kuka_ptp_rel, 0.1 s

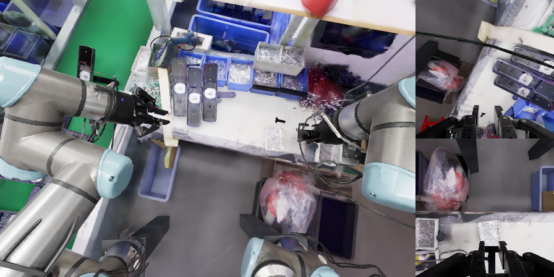R joints 69 -105 118 -105 -87 -8, 406 -303 233, 5 3 -100, 21 98 4, 24. L joints 70 -94 119 -137 -122 54, 470 123 253, 11 -60 -79, 98 18 0, 26. Camera 283 8 746, 24 -3 -97, -2 -100 2

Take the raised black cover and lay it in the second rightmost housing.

R: PTP_REL {A1 3.55, A2 1.59, A3 -1.18, A4 -0.20, A5 -0.34, A6 -3.49}
R: GRIP(0.2)
L: GRIP(25.8)
